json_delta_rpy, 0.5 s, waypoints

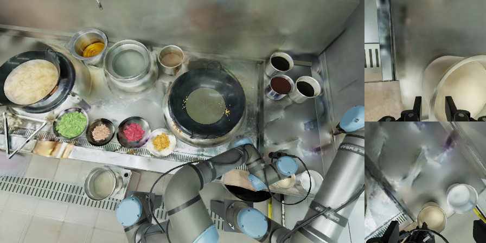R 345 -590 482, 1 -3 -100, -65 -76 1, 88. L 225 -448 147, -2 -27 -96, -7 -96 27, 32. Camera 109 45 1207, 34 3 -94, 8 -100 0

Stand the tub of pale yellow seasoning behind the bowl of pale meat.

{"right": {"position": {"x": -0.1, "y": 0.1, "z": -0.1}}, "left": {"position": {"x": -0.5, "y": -2.6, "z": -13.4}, "rotation": {"roll": 0.1, "pitch": 0.0, "yaw": 0.0}, "grip": 0.00}}
